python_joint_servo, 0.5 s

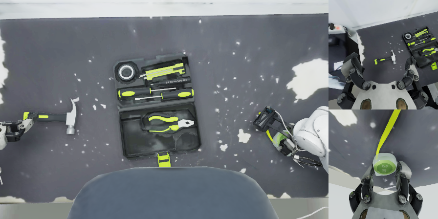R joints -89 -26 67 -105 -44 -21 71, 268 -386 24, 0 0 -100, 75 -66 0, 61. L joints 110 -79 -123 -134 51 -29 -60, 356 351 254, 80 -20 -57, -26 -97 -1, 120. Camera 183 -12 1067, 19 -1 -98, -4 -100 0
right.servo_j([-1.546, -0.449, 1.178, -1.824, -0.773, -0.370, 1.231])
right.gripper.move(0.061)
left.servo_j([1.919, -1.383, -2.144, -2.332, 0.891, -0.502, -1.046])
left.gripper.move(0.120)

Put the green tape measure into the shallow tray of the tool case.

right.servo_j([-1.587, -0.329, 1.264, -1.951, -0.636, -0.324, 1.288])
right.gripper.move(0.020)
